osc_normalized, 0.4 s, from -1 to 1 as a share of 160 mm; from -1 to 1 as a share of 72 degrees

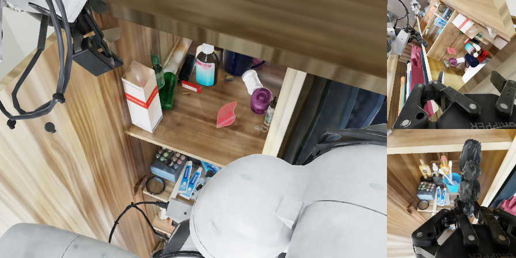R 256 57 -56, 80 -2 -60, -9 -99 -8, 25. L 279 219 465, 45 -19 -87, 82 46 32, 88. Camera -105 6 835, 56 13 -82, 22 -98 0

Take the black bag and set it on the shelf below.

[-0.196, -0.049, -0.108, -0.041, 0.146, 0.091, 1.00, -0.002, -0.001, 0.002, 0.000, 0.000, 0.000, -1.00]
